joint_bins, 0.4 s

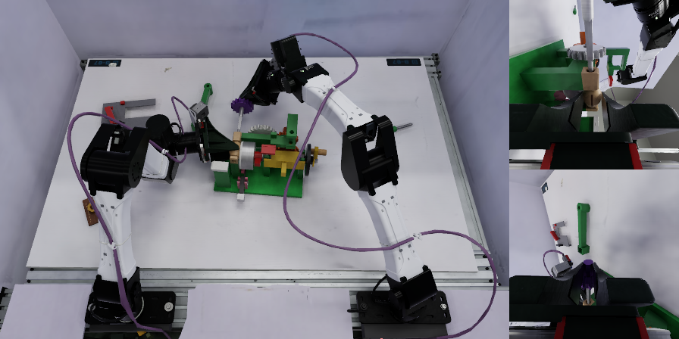R joints 26 145 132 -30 -21 50, 542 50 111, 45 62 -64, -7 -69 -72, 18. L joints -9 130 55 74 72 -87, 374 75 107, 15 -99 -1, -1 -1 100, 33. Camera -155 3 955, 48 2 -88, 0 -100 -2

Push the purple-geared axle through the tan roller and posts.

130 121 114 135 129 129 0 128 128 128 128 128 128 0
